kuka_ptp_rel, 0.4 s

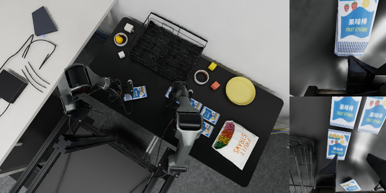R joints 27 122 -67 0 42 109, 314 -145 51, -3 -1 -100, -99 -13 3, 84. L joints -39 112 -32 -1 9 11, 191 139 18, 5 -6 -100, -79 -61 0, 0. Camera 54 -104 1081, 18 11 -98, 48 -88 0

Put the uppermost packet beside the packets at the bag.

R: PTP_REL {A1 7.65, A2 3.31, A3 -7.11, A4 -0.27, A5 3.51, A6 -2.94}
R: GRIP(83.9)
L: PTP_REL {A1 0.18, A2 0.03, A3 -0.07, A4 -0.12, A5 0.04, A6 0.30}
